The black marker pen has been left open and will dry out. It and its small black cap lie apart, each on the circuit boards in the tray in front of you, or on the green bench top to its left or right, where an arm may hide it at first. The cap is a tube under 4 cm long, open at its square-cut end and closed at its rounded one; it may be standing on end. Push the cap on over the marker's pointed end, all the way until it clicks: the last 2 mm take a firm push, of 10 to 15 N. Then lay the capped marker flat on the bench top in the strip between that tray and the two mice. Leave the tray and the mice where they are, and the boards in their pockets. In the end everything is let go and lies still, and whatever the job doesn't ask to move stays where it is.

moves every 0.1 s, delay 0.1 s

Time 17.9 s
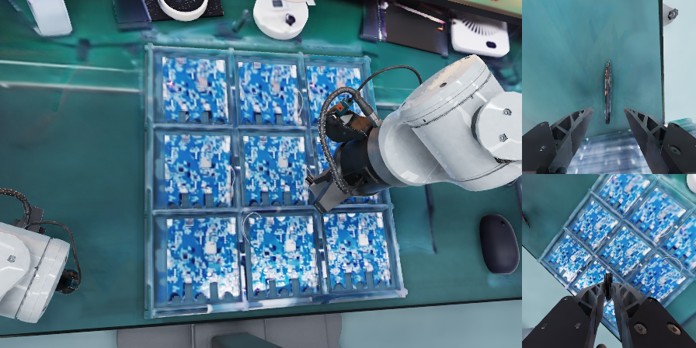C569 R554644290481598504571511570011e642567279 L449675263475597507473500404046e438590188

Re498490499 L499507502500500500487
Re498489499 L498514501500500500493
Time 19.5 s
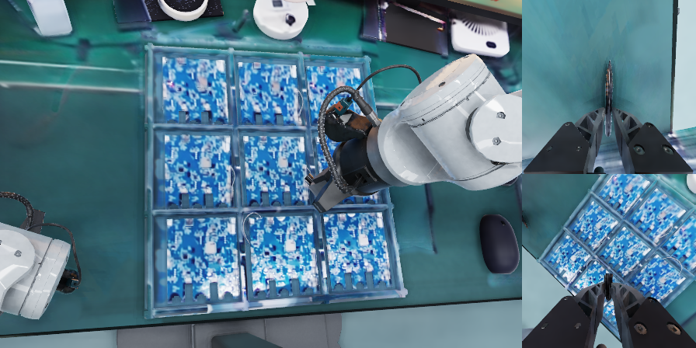C569 R553644290481598504570511570011e640562279 L448681263475597506473499404010e437590190

R493497505498500502490 L504466506504501498491
R495498503e495493501 L504475506503500499491
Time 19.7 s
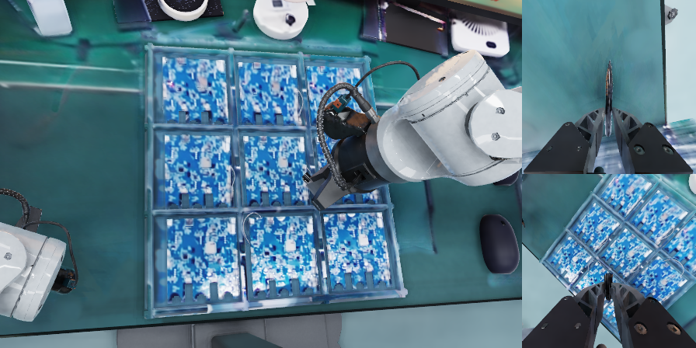C569 R552644291480598502570513570011e640562279 L448675264477597508472501404010e438591187

R493498503498500501490e494492502 L510480512507502497491
R492496506498500502490 L518479518510504493491
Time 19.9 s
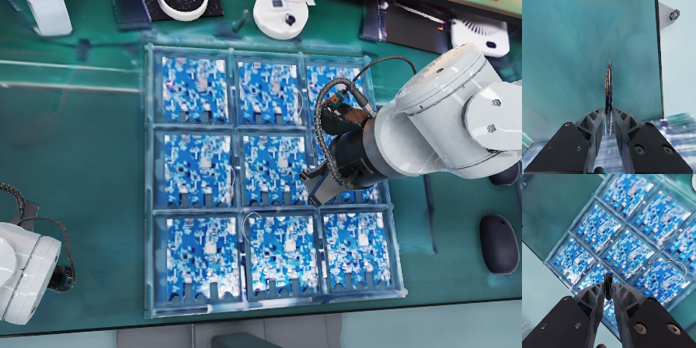C569 R550643291479598501570515570011e639561280 L450671266478597512471505404010e439592184

R491496507498500502490 L523480523513504491491
R490496506498500502490 L523483525515504491491
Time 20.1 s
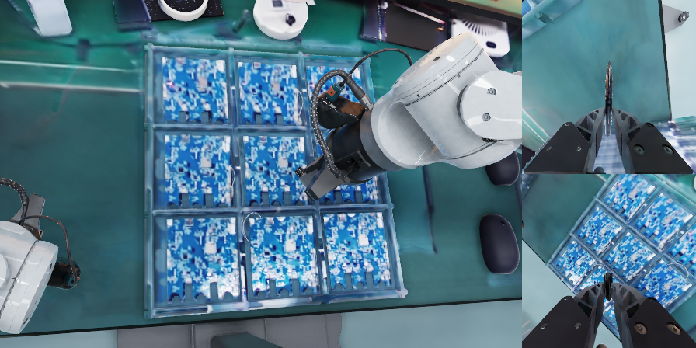C569 R549642293477597499570517570011e637561280 L455667271485596522469516406010e441594181

R493498503 L515490515509502494491
R493498503499500502490e495493500 L515490515509502495491e503501494
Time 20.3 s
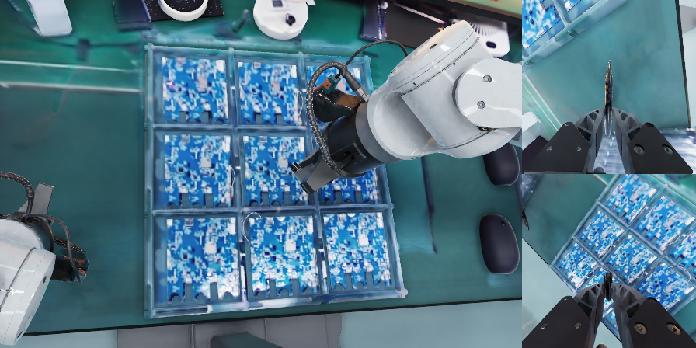C569 R547642294476597498570518569011e636561281 L458665274490595529468525408010e442595179

R491497503498500503490e494491501 L521487521513504492491e505503492
R496497505 L516491513508503494491
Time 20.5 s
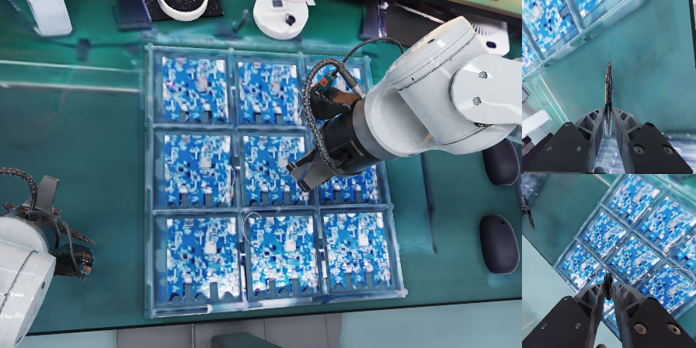C569 R545641294474596496569521569011e636559281 L463662279496592539467535413010e443595178

R496497505499500501490 L515491513508502494491
R492497504498500502490 L522487521512504492491
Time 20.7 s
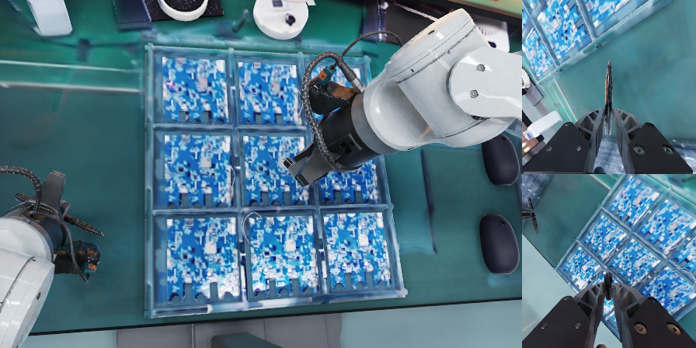C569 R544641295474596496569522569011e635559281 L464661281498591542467539414010e444596177

R493498503 L516491514509503494491
R493498503499500501490e493493501 L516491514509503494491
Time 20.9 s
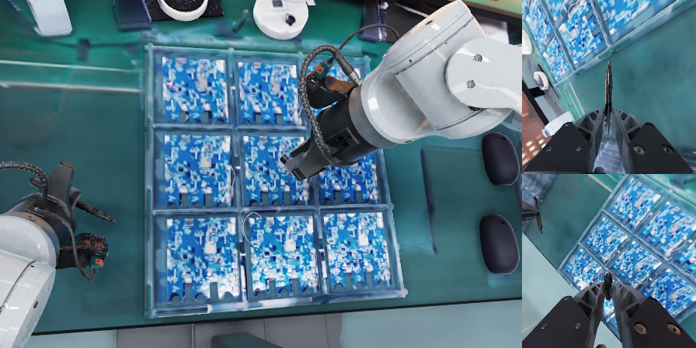C569 R543640296472596495569523569011e634559281 L468659285504587549467548419010e445597176

R491497504498500502490e492491501 L522487520512503492491
R495497505 L516491514508502494491
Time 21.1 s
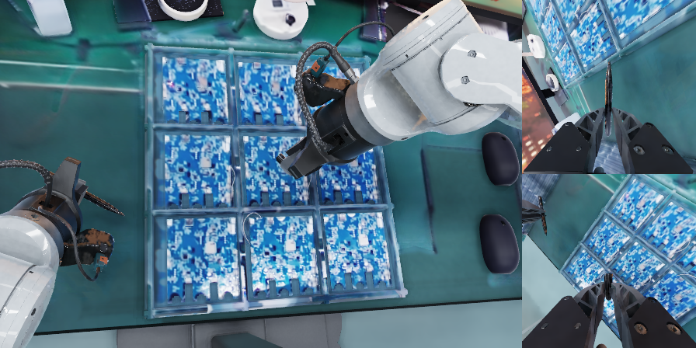C569 R541640296471596494569525568011e633558282 L472657289509583556468555423010e446598175

R496497505499500501490 L516491513508503494491
R493497504498499502490 L521488520512504492491
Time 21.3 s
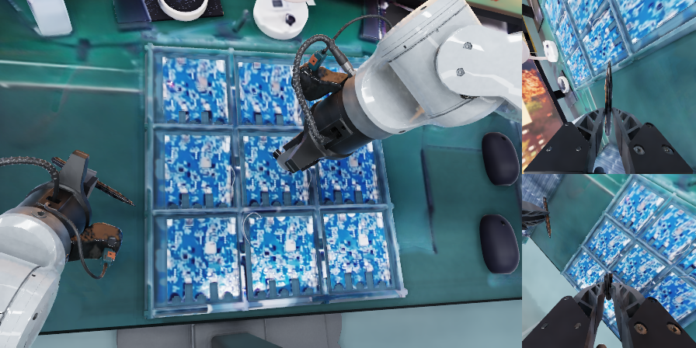C569 R540639297470595493569526568011e632557282 L475654292514578561469561428010e446599175

R494498503 L515492514509503495491
R493498503498500501490e493493501 L515492513508503494491
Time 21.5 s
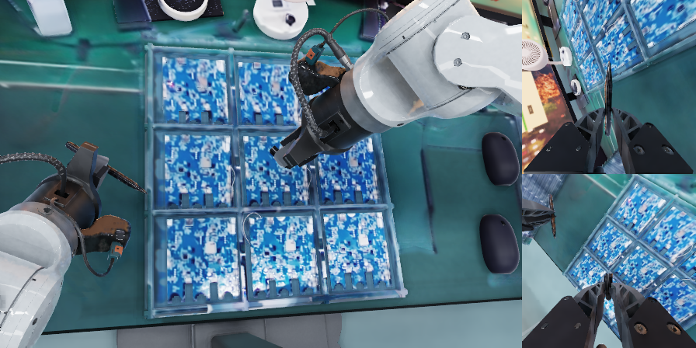C569 R539639298469595492568528568011e631557282 L479652296519572567470569434010e447600175

R491497504498500502490e491491501 L521488520512503491491
R495497505 L514492514508502494491e502510503
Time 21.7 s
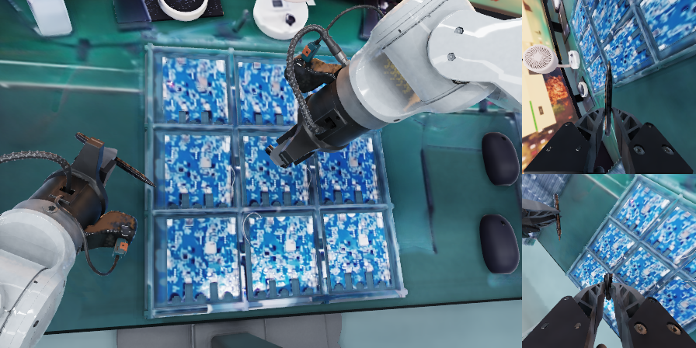C569 R536638298467594490567531567011e629556283 L484649301526563573473577443010e447602176

R495498504499500501490 L515493513508503495491e501510505
R492497504498500502490 L521487520512504492491
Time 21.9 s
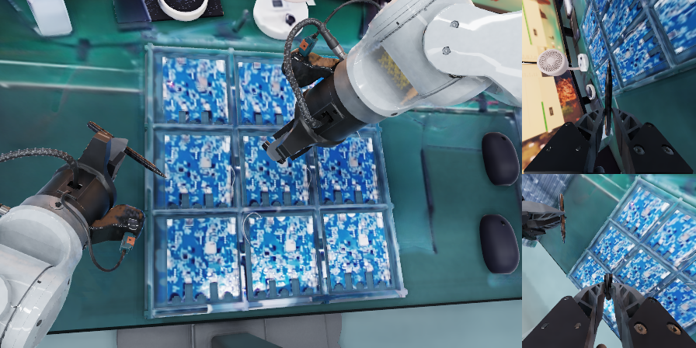C569 R536638299467594490567531567011e628555283 L486648303528560575474580446010e447603177

R494498503 L516493514508503494491
R494497503498500502490e493493500 L516493514508503494491
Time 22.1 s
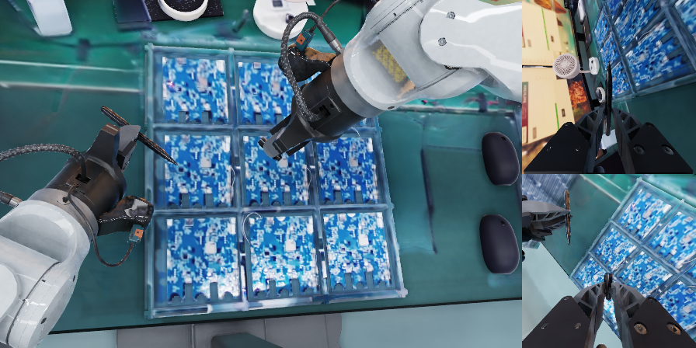C569 R534637300466593489567533566011e627555283 L490645307533551579477586454010e446605179

R492497504498500502490e490491501 L521488520512504492491
R496498506 L515492514508503495491
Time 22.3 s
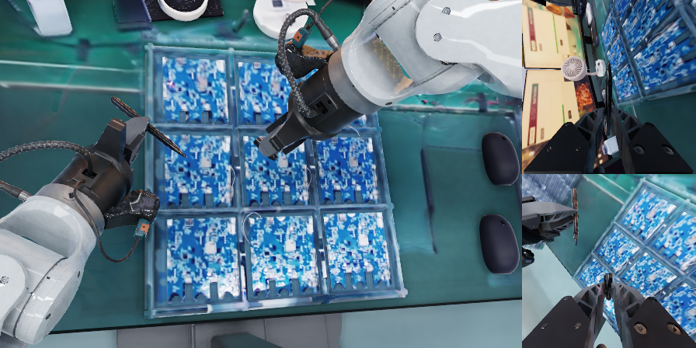C569 R532636300464592487567535566011e626554283 L494642311538541583481591463010e446606181

R495498504499500501490 L515493514508503495491
R493497503498500502490 L519489517511503493491
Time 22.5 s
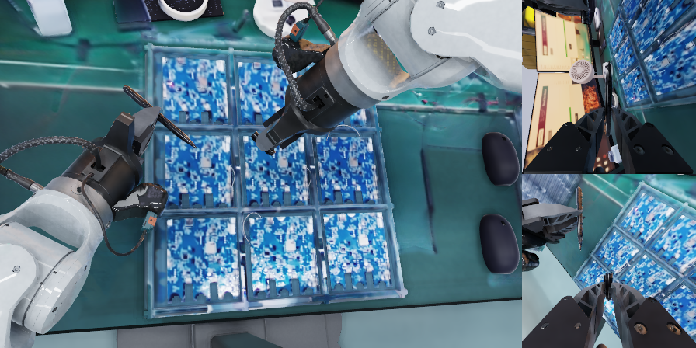C569 R532636301464592487567535566011e625554283 L496641313540538583483593467010e445607183

R493498503 L516493514508503494491
R494498502498500501490e492493500 L513494512506502495491
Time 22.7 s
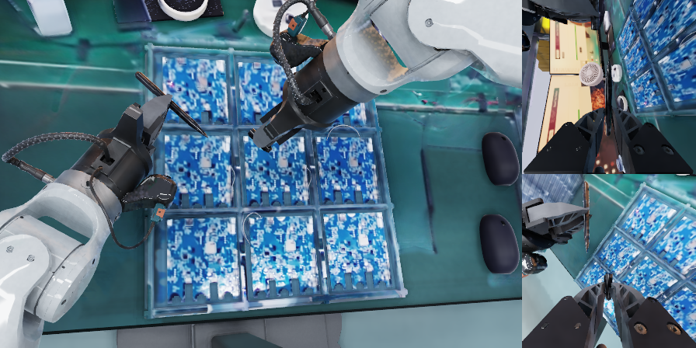C569 R531635302463592486566537565011e624554284 L500639317544529585487596474010e444609187

R495498502e492491499 L511493511507502496491
R498499504500500500490 L510495509506502497491
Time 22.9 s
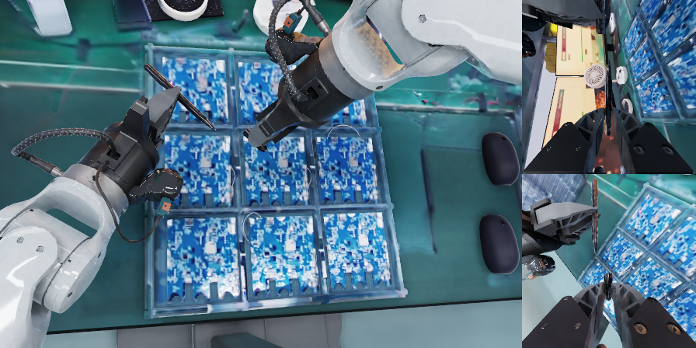C569 R529635302462591484566539564011e622553284 L503637320546522586490598481010e444611190

R498499502 L508496508504502497491
R498499501499500501490 L507496507503501497491
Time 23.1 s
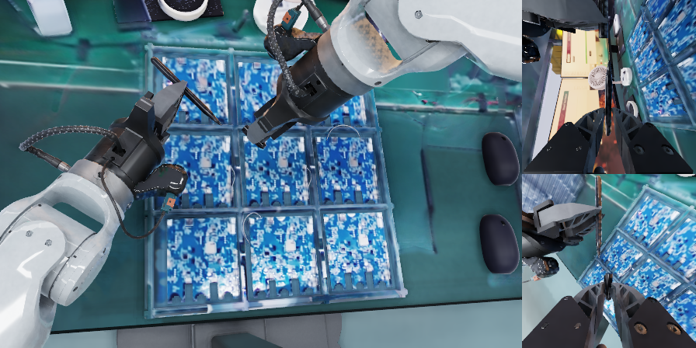C569 R529635303462591484566539564011e621552284 L505636321548518586491598484010e444613191

R498499500e495492498 L505497505503501498491
R498500500e494490497 L504498503
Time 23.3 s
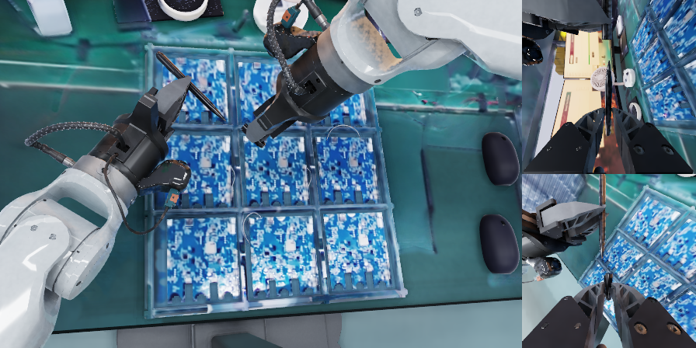C569 R528634303461590483566540564011e621552284 L505636322548516586492599485010e445614192

R500500503 L503498504502500499491
R500499502 L503498504503500498491e505509502
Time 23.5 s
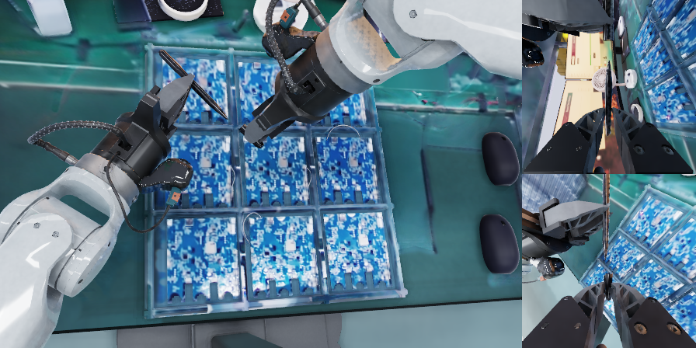C569 R528634303461590483566540564011e620550283 L506635323549515586493599487010e445615193

R499499501 L503498504502501498491
L504498504502501498491
